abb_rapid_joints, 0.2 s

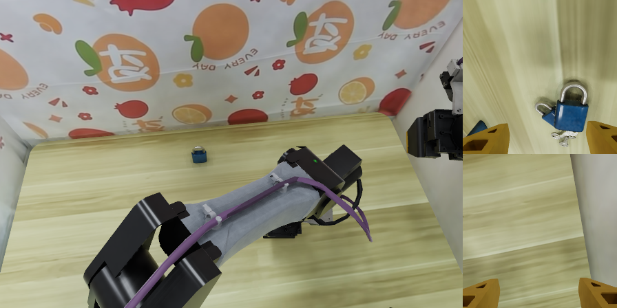R joints -21 76 84 -75 -5 -11, 270 -321 245, 40 -6 -91, -17 -99 -1, 53. L joints -57 115 89 -60 -20 38, 259 -69 72, 33 14 -93, -94 11 -31, 52. Camera 1 39 695, 54 -6 -84, -11 -99 0
T_ROB_R: MoveAbsJ [-21.3,76.3,84.3,-74.8,-4.8,-10.6], vmax, fine, tool0;
T_ROB_R: g_MoveTo 53.5;
T_ROB_L: MoveAbsJ [-57.4,114.7,88.8,-60.3,-20.3,38.5], vmax, fine, tool0;
T_ROB_L: g_MoveTo 51.6;

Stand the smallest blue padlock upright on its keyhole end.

T_ROB_R: MoveAbsJ [-21.2,75.0,84.0,-75.2,-5.0,-11.8], vmax, fine, tool0;
T_ROB_R: g_MoveTo 54.7;
T_ROB_L: MoveAbsJ [-57.7,115.6,88.3,-61.3,-21.8,38.8], vmax, fine, tool0;
T_ROB_L: g_MoveTo 51.1;
